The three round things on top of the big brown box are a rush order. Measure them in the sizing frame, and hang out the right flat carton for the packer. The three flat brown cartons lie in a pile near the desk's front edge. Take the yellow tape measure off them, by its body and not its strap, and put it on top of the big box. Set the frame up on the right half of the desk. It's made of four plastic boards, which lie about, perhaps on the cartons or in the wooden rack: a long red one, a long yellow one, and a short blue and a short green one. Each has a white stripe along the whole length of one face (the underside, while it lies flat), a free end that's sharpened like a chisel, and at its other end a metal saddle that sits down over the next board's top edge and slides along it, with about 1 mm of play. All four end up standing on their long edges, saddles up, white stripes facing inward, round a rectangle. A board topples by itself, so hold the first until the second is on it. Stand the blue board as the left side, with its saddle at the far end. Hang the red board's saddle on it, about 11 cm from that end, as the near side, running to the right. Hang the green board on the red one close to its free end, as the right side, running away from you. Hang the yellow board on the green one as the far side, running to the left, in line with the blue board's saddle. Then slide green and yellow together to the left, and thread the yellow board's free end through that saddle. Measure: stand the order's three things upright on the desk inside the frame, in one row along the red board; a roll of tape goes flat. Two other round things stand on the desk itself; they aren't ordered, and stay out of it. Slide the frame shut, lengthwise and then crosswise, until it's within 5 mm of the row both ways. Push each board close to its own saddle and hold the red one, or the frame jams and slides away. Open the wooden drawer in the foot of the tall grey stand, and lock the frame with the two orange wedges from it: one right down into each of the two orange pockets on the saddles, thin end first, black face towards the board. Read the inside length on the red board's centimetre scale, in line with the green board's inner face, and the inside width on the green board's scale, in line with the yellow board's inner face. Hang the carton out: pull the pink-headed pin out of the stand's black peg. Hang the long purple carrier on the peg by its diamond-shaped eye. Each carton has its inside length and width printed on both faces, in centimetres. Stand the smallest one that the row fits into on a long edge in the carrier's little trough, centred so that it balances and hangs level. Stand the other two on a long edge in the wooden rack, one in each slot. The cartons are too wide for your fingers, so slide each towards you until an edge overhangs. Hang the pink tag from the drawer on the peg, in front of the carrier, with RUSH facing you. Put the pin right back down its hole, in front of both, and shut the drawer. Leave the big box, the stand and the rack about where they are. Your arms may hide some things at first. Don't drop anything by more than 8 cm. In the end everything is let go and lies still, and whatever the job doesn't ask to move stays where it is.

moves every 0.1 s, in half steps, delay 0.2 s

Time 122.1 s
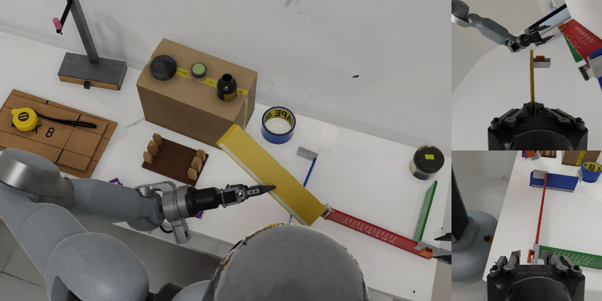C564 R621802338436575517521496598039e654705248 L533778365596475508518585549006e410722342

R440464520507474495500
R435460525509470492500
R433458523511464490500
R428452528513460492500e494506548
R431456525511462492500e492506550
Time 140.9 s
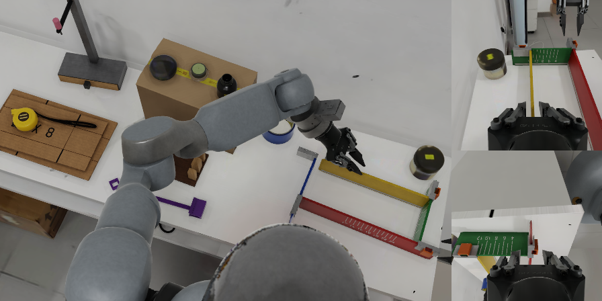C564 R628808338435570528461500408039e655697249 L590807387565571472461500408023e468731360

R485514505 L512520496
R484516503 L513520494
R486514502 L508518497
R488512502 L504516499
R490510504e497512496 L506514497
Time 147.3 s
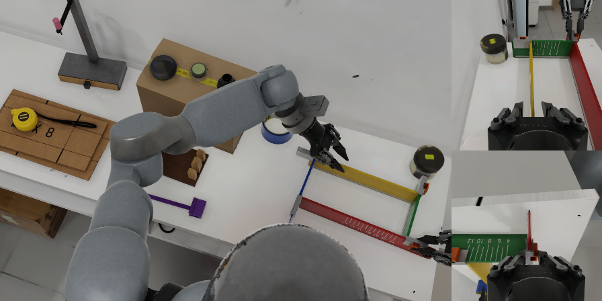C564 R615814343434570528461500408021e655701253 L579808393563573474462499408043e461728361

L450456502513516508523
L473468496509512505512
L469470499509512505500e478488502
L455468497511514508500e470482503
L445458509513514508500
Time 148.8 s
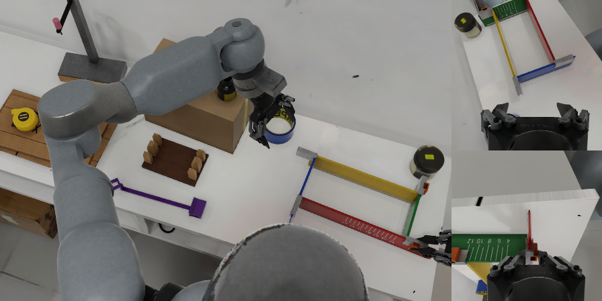C564 R615814343434570528461500408021e655701253 L537787401535592485433514427087e435707364

L451476500513516508500
L437470508516516510500
L467478497509512505500
L469478497507512505500
L452476502511516508500e472464492
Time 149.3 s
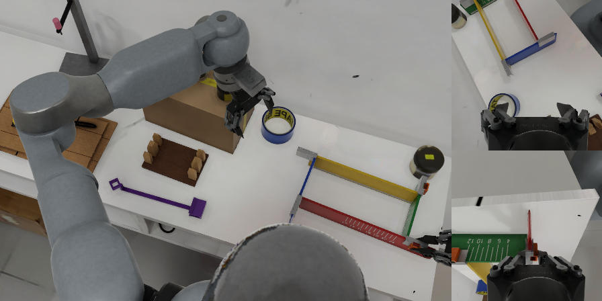C564 R615814343434570528461500408021e655701253 L523782404527596492425516435087e427699363

L439470510514516510500e466458487
L466480502509512507500
L468480501509512507500
L453476508511514508500
L440470516514514510500
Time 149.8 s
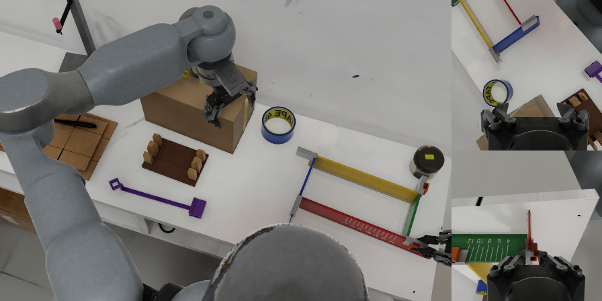C564 R615814343434570528461500408021e655701253 L511777407520598499418516445087e420693360

L466480505507512505500e480470489
L471482507507512505500e484470490
L455478520512514510500
L443474524514514512500
L469482511509510505500
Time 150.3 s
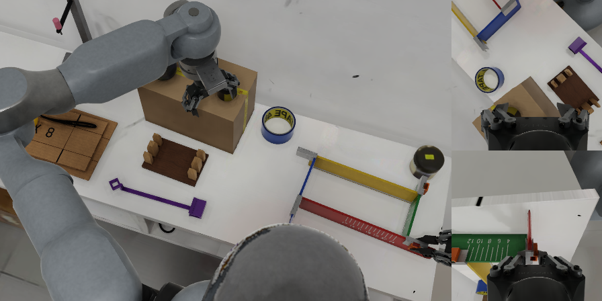C564 R615814343434570528461500408021e655701253 L497772411512599507412514455087e414687356

L470486517509510505500
L460484531512514510500
L452480538514514510500e486478488
L473486521507510507500e493478493
L472490527507508507500
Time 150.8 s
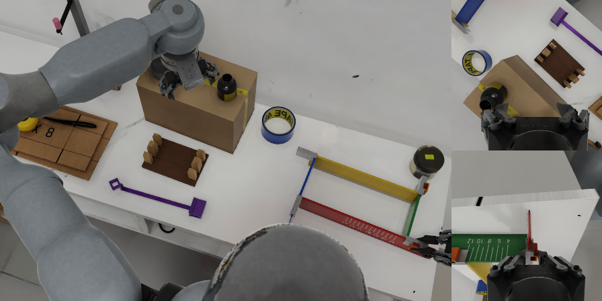C564 R615814343434570528461500408021e655701253 L484767419505598518407511465087e409685353

L468492542510512511500
L461492547512512510500
L477494530507508505500
L482496525505506503500
L484496529507508505500
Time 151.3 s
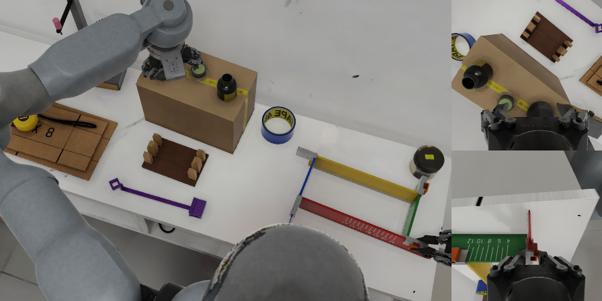C564 R615814343434570528461500408021e655701253 L474765429498596526404505474087e408682351

L486496525507506505500
L491498518505506503500e502484502
L494498515502504502500e505482503
L496498513503504504500
L502498510
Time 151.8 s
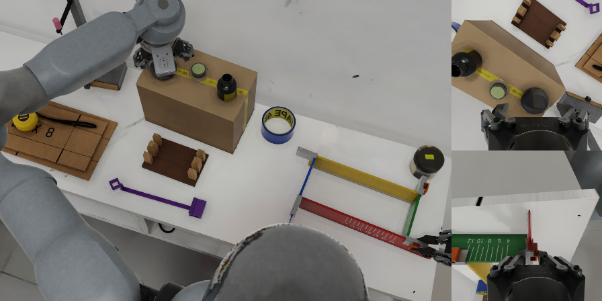C564 R615814343434570528461500408021e655701253 L469765436495595532402502478087e407681351

L503498506502504502500
L501498508
L503498506500504500500
L501498508500504500500
L505498503
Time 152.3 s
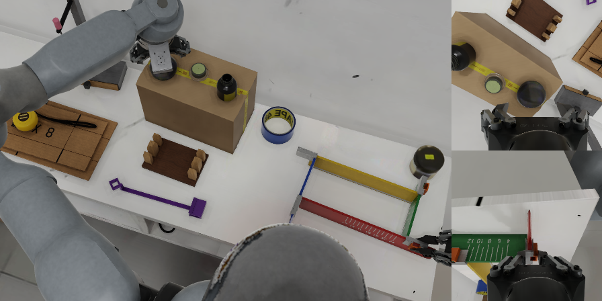C564 R615814343434570528461500408021e655701253 L467764439493594534402500480087e408680351

L508500499
L510500496
L510500496
L510500496
L510500496
L510500496
L508500497
L504500499
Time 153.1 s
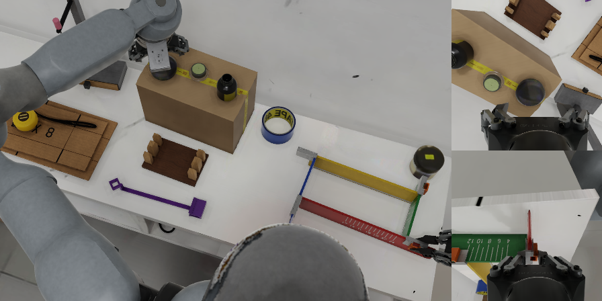C564 R615814343434570528461500408021e655701253 L466764439494594534402500481087e408680351

hold
hold
L501524506
L500544512
L495552509
L495530507
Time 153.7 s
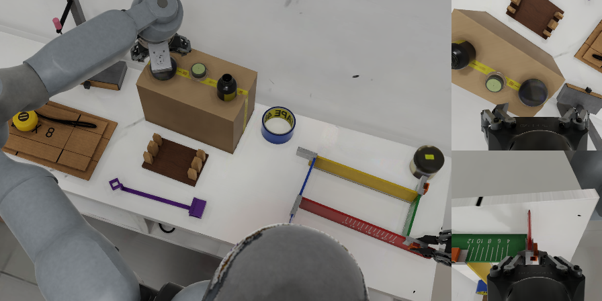C564 R615814343434570528461500408021e655701253 L467767440495594534402501482087e408680352

L497524507
L497524509
L497526507
L497520507
L497516505
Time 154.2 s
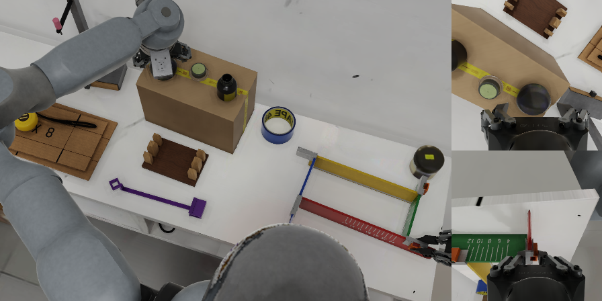C564 R615814343434570528461500408021e655701253 L467775442494594534402501482087e410682353

L496514503
L499514504
L498510502
L498510502
L499510504
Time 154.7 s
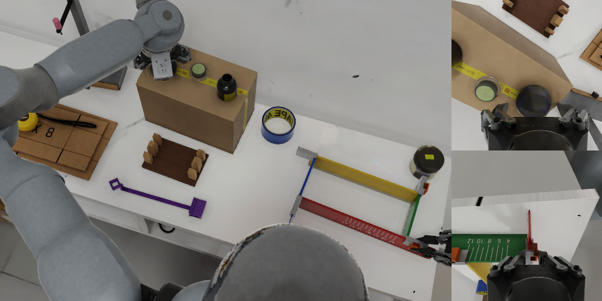C564 R615814343434570528461500408021e655701253 L467778443494594534402501482087e411683354

L498510502
L498504500
L498502500500500502494
L498502500500500502494
L498502500500500502488
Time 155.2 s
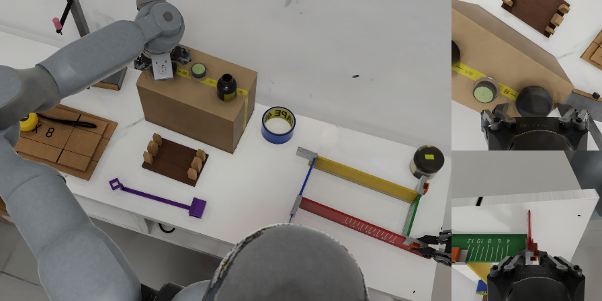C564 R615814343434570528461500408021e655701253 L467779444494594534402500482086e412684355

L498502498500500500488
L498502498500500500488
L498500498500500500488
L500500500500500500488
L500502500500500500488
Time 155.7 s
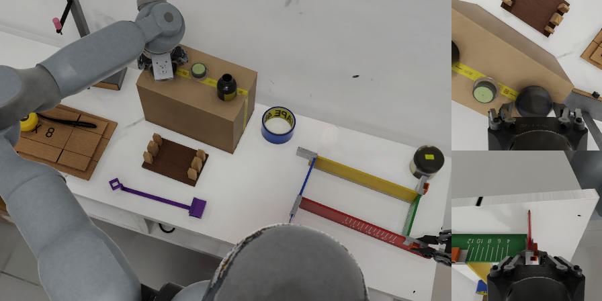C564 R615814343434570528461500408021e655701253 L466780444494594534402500482069e412684355

L500502500500500500488
L500502500500500500494
L500500498500500500494
L500500498500500500494
L500500500500500500504
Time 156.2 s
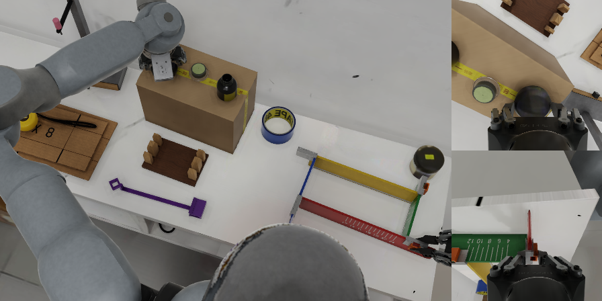C564 R615814343434570528461500408021e655701253 L466780444494594534402500482064e411683354

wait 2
L509464482500502500500
L521428466500504502500
L541432455502510500500
L550460447502512500500
L545480438500510500500
L532484460502508500500
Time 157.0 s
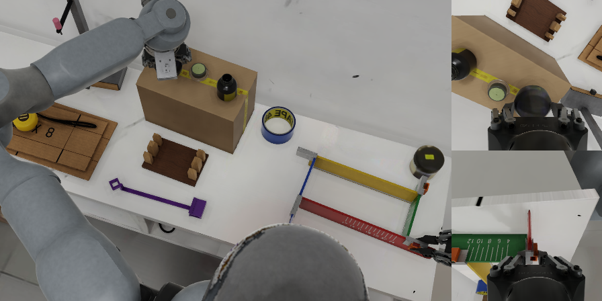C564 R615814343434570528461500408021e655701253 L471770437494594535401499486064e409681352

L534488462502508500500
L541490453500508500500
L553488443500512500500
L537490464502508500500
L539496465500508500500
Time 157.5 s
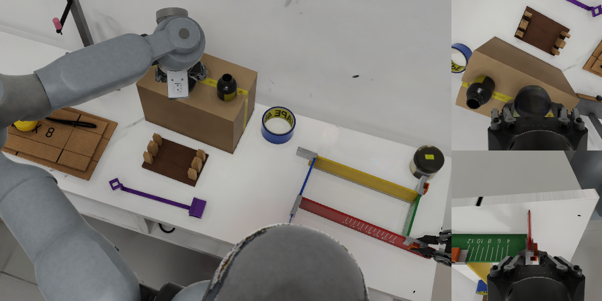C564 R615814343434570528461500408021e655701253 L480767425497594535400499493064e408680351

L546502460500508500500
L561504450500512500500
L539504463500508500500
L539508467500508500500
L549512464500508502500
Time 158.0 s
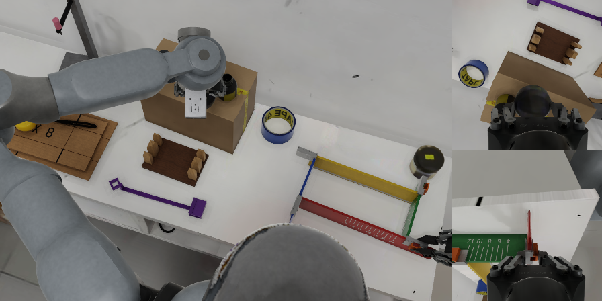C564 R615814343434570528461500408021e655701253 L491767415499593536400499500064e411680354

L561516453500510502500
L540512469500508500500
L538514473498508500500
L550516472500508500500e538488524
L563522461500510500500e550488530
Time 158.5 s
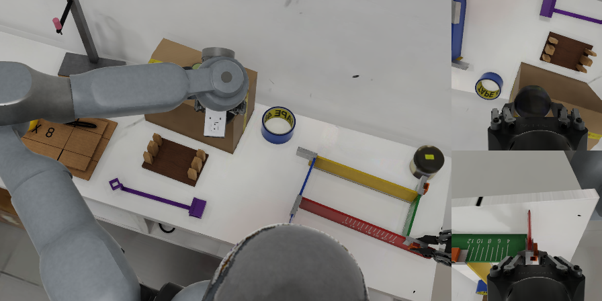C564 R615814343434570528461500408021e655701253 L503770407502593536400499507064e417680358

L539512475500506500500
L541512479500506500500
L553518475498508500500
L566522467498512500500
L540514481
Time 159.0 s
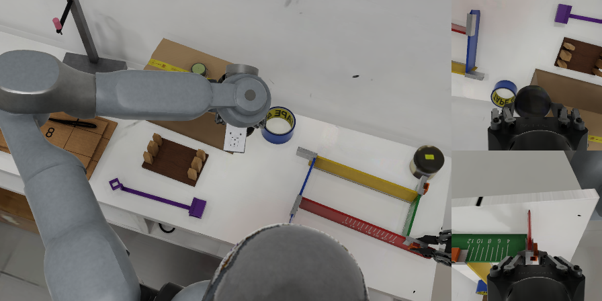C564 R615814343434570528461500408021e655701253 L515774401504593535401499513064e426679363

L542512483500506500500e543490517
L556516483500508500500e556490519
L569518477500510500500
L540512487
L542512485500506500500
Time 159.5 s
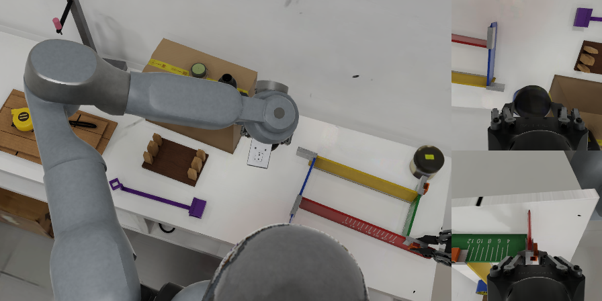C564 R615814343434570528461500408021e655701253 L529778394507594534402499521064e438679369

L556514485500510500500
L571520478500512498500
L543512491500506500500
L543514489500506500500e544498507
L555520487500508500500e554502507
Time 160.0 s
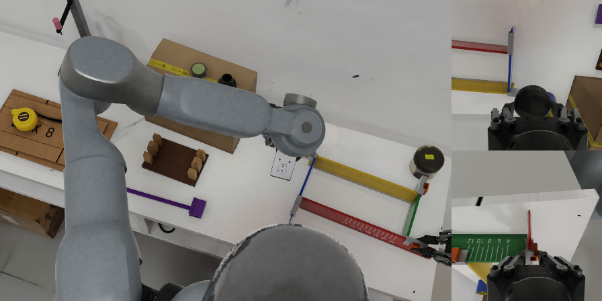C564 R615814343434570528461500408021e655701253 L543782390510594533404500529064e451681372

L565526479500510500500
L539518490500506500500
L539522488500506500500
L548530486500508500500
L561540476500510500500
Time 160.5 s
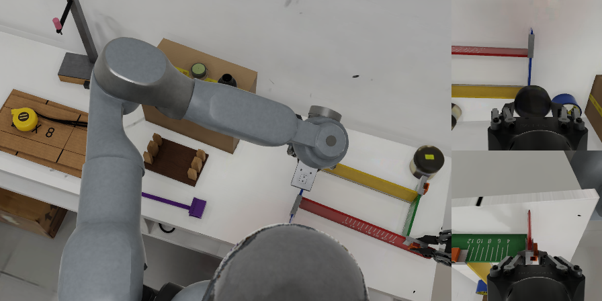C564 R615814343434570528461500408021e655701253 L555787386512594532406500535064e463683373

L535526490
L533530489500506500500
L540540487500506500500
L549552476500508500500
L531532489e525540494
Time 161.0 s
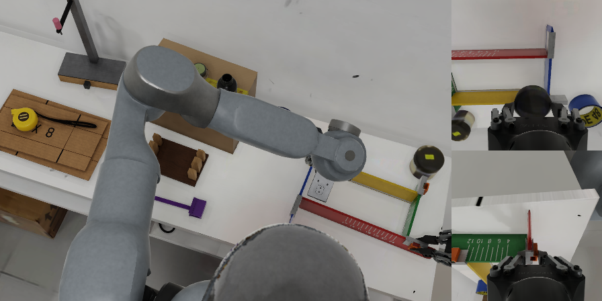C564 R615814343434570528461500408021e655701253 L567795382515594532409500541064e473688373

L513536496e511544494
L510548498500500500500
L505560495
L502558500
L496554503e500550490
